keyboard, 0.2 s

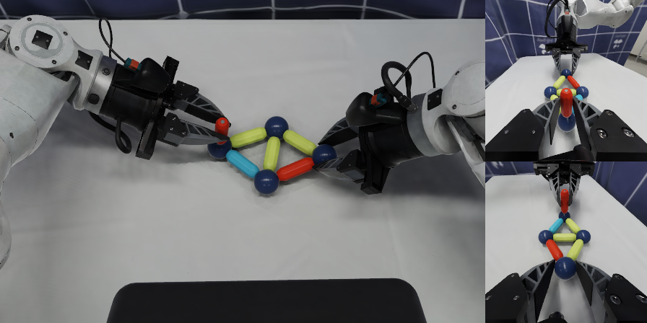R 101 815 433, -69 71 14, 20 0 98, 34. L -47 791 461, 90 40 -19, -20 0 -98, 18. Camera 854, -2 89 46, 100 2 0

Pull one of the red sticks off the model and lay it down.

R> d1 f4 x13 L> x14
